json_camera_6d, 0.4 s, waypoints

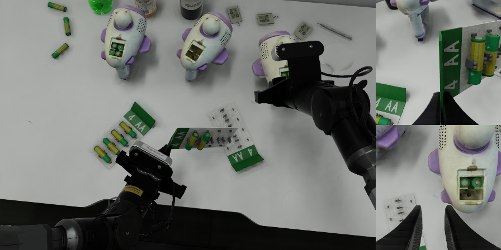R 183 -79 722, -16 -25 96, 98 -15 13, 20. L -47 55 744, 34 -55 76, 87 49 -3, 1. Camera 863, 0 -25 -97
{"right": {"position": [0.183, -0.079, 0.722], "rotation": [-0.113, -0.958, -0.265, 0.980, -0.151, 0.127], "gripper": 0.020}, "left": {"position": [-0.047, 0.055, 0.744], "rotation": [0.356, -0.676, -0.645, 0.871, 0.490, -0.033], "gripper": 0.001}}

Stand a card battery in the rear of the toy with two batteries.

{"right": {"position": [0.068, 0.008, 0.707], "rotation": [-0.040, -0.999, 0.024, 0.910, -0.027, 0.415], "gripper": 0.019}, "left": {"position": [-0.047, 0.055, 0.744], "rotation": [0.356, -0.676, -0.645, 0.871, 0.490, -0.033], "gripper": 0.000}}
